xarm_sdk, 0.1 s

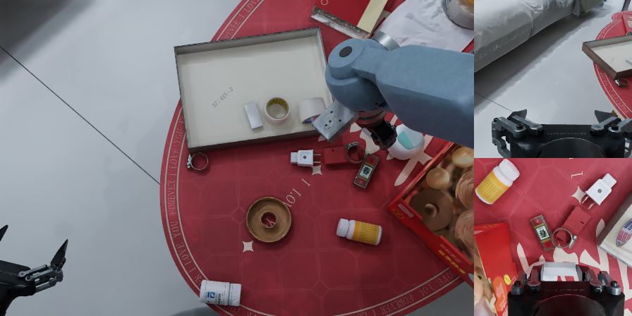R 470 -252 67, 0 -27 -96, 78 60 -17, 50. L 299 330 129, 77 -22 -59, -25 -97 3, 104. Camera 163 4 1101, 25 -1 -97, -2 -100 0
right.set_servo_cartesian([469.5, -252.4, 67.5, -169.8, 12.3, 129.6])
right.set_gripper_position(414)
left.set_servo_cartesian([298.9, 329.8, 129.2, 177.0, -53.5, -12.4])
left.set_gripper_position(850)

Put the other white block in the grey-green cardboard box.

right.set_servo_cartesian([469.0, -251.1, 69.6, -169.9, 12.0, 129.7])
right.set_gripper_position(78)
